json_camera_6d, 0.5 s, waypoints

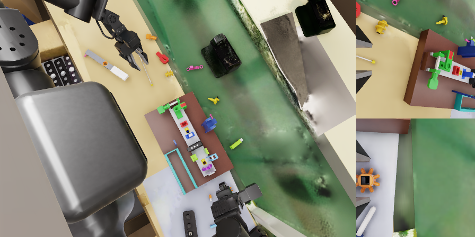R 209 313 907, 23 6 97, 45 88 -16, 52. L -151 -223 875, 42 58 70, -72 68 -12, 33. Camera 973, 0 -18 -98
{"right": {"position": [0.209, 0.313, 0.907], "rotation": [0.861, -0.477, -0.176, 0.454, 0.877, -0.160], "gripper": 0.052}, "left": {"position": [-0.151, -0.223, 0.875], "rotation": [0.547, 0.455, -0.703, -0.724, 0.679, -0.124], "gripper": 0.033}}

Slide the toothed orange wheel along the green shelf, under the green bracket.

{"right": {"position": [0.211, 0.316, 0.919], "rotation": [0.860, -0.479, -0.174, 0.455, 0.876, -0.161], "gripper": 0.048}, "left": {"position": [-0.151, -0.223, 0.875], "rotation": [0.547, 0.454, -0.703, -0.724, 0.679, -0.124], "gripper": 0.032}}
